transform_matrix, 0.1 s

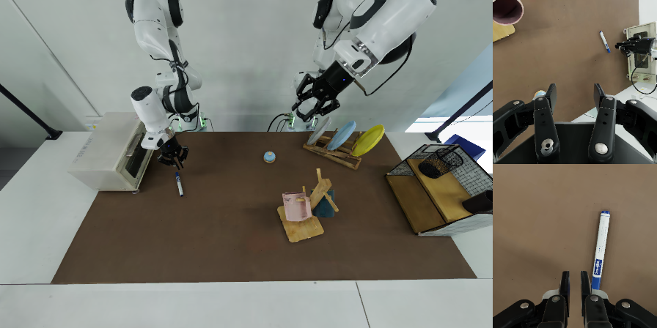R 515 -322 124, 14 12 -98, 46 -89 -4, 13. L 528 151 429, 5 -55 -83, -22 -82 53, 50. Camera 1009 -38 799, -60 2 -80, 2 100 1
right matrix: 0.875 0.462 0.141 0.515 0.449 -0.886 0.118 -0.322 0.180 -0.040 -0.983 0.124; gripper: 0.013
left matrix: 0.974 -0.220 0.046 0.528 -0.159 -0.817 -0.555 0.151 0.160 0.533 -0.831 0.429; gripper: 0.050

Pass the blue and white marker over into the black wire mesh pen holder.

right matrix: 0.902 0.423 0.084 0.521 0.419 -0.906 0.066 -0.338 0.104 -0.024 -0.994 0.098; gripper: 0.050
left matrix: 0.975 -0.219 0.046 0.528 -0.158 -0.819 -0.552 0.153 0.159 0.531 -0.833 0.429
